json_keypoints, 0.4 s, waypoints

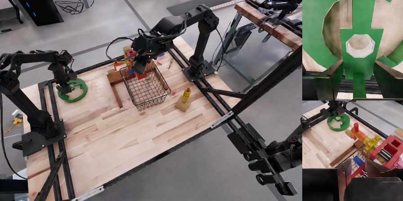R 33 -59 272, 51 48 -71, 71 -71 2, 20. L 233 342 45, -1 26 -97, -100 -8 -1, 44. Camera -445 102 774, 44 -23 -87, -46 -89 1
{"right": {"points": [-27.8, -117.1, 357.5, 18.8, -45.1, 271.3, 47.0, -73.2, 272.2]}, "left": {"points": [234.5, 310.8, 161.3, 201.3, 339.7, 45.2, 265.0, 344.5, 45.8]}}

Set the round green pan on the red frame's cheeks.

{"right": {"points": [-28.0, -116.9, 357.5, 19.0, -45.1, 271.3, 46.9, -73.0, 272.3]}, "left": {"points": [234.4, 310.8, 161.3, 223.2, 341.3, 45.4, 243.1, 342.8, 45.5]}}
